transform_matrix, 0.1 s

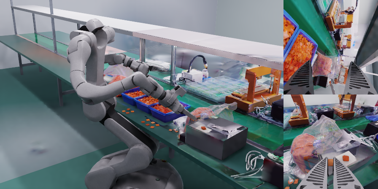R 658 -124 171, 62 47 -63, 59 -81 -1, 16. L 371 246 257, 94 -3 -34, 34 1 94, 119. Camera 908 -1672 869, -32 88 -34, 94 34 0
right matrix: 0.512 0.592 0.622 0.658 0.364 -0.806 0.467 -0.124 0.778 -0.013 -0.629 0.171; gripper: 0.016
left matrix: 0.029 0.344 0.939 0.371 0.999 0.007 -0.033 0.246 -0.018 0.939 -0.343 0.257; gripper: 0.119

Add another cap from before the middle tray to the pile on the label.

right matrix: 0.500 0.584 0.639 0.710 0.361 -0.812 0.459 -0.152 0.787 0.001 -0.617 0.172; gripper: 0.014
